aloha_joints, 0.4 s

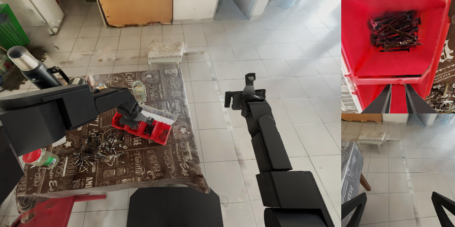R joints -7 8 1 -85 -1 -1 35, 612 -267 188, 83 -8 -55, -2 -99 13, 99. L joints 49 -20 -85 46 -4 -55 -16, 546 199 37, -1 0 -100, -94 35 1, 20. Torso joints 0. Base. Camera 219 25 704, 50 0 -87, 0 -100 0
[0.849, -0.354, -1.490, 0.806, -0.064, -0.967, -0.287, 0.20, -0.115, 0.147, 0.018, -1.482, -0.019, -0.017, 0.615, 0.99, 0.000, 0.000, 0.000, 0.000]

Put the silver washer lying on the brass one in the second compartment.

[0.862, -0.420, -1.444, 0.939, 0.024, -1.031, -0.435, 0.21, -0.115, 0.147, 0.018, -1.482, -0.019, -0.017, 0.615, 0.99, 0.000, 0.000, 0.000, 0.000]
